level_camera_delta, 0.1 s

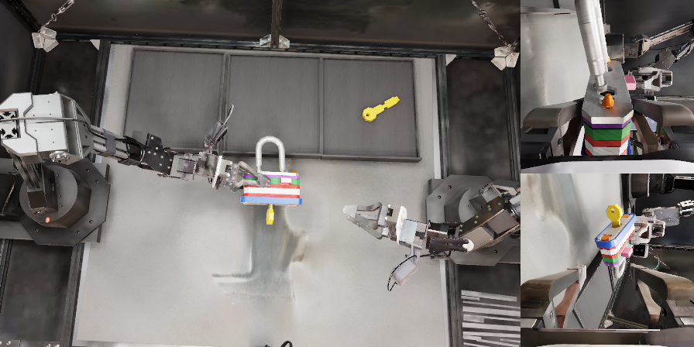R 186 917 135, -90 37 24, -34 -93 15, 48. L 10 953 205, 98 14 -17, 13 -99 -5, 38. Camera 1061, 0 97 23, 100 0 0

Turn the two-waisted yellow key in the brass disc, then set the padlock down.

R500500500500500500501 L499501489510496519462
